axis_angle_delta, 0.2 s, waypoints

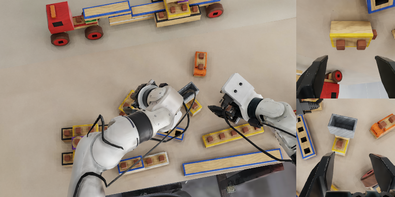R 321 -178 107, 46 52 -71, 74 -67 -1, 47. L 354 24 72, 32 38 -87, -76 65 0, 61. Camera 70 17 929, 31 -3 -95, -10 -100 0

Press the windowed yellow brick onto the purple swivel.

right position: 0.0 0.2 -0.1; rotation: -0.26 0.76 -0.60 0.3; gripper: 4.8
left position: -0.2 0.0 0.2; rotation: -0.18 0.80 0.58 0.5; gripper: 6.1
